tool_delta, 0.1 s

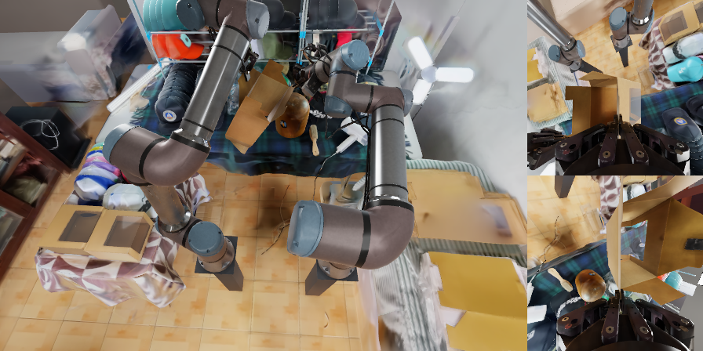R 106 626 795, -41 72 55, -71 -64 30, 3. L -76 567 766, 17 98 -6, -90 18 40, 3. Camera 1073, -2 85 53, 100 3 0

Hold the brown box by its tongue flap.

R504500499500500500497 L496500500502501500497
